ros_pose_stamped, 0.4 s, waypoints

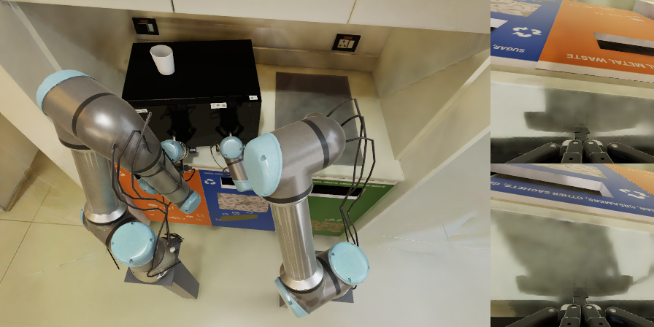R 500 86 20, 58 9 -81, -16 99 -1, 1. L 464 290 20, 58 10 -81, -15 99 1, 0. Camera -187 -8 991, 53 2 -85, 8 -100 3
right_pose: {position: {x: 0.5004, y: 0.0857, z: 0.0198}, orientation: {x: -0.077, y: 0.949, z: 0.021, w: 0.307}}
right_gripper: {position: 0.0005}
left_pose: {position: {x: 0.4640, y: 0.2902, z: 0.0204}, orientation: {x: -0.072, y: 0.949, z: 0.027, w: 0.306}}
left_gripper: {position: 0.0004}

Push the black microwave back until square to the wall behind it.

right_pose: {position: {x: 0.5025, y: 0.0871, z: 0.0215}, orientation: {x: -0.075, y: 0.948, z: 0.022, w: 0.308}}
right_gripper: {position: 0.0000}
left_pose: {position: {x: 0.4672, y: 0.2912, z: 0.0219}, orientation: {x: -0.073, y: 0.948, z: 0.027, w: 0.308}}
left_gripper: {position: 0.0000}
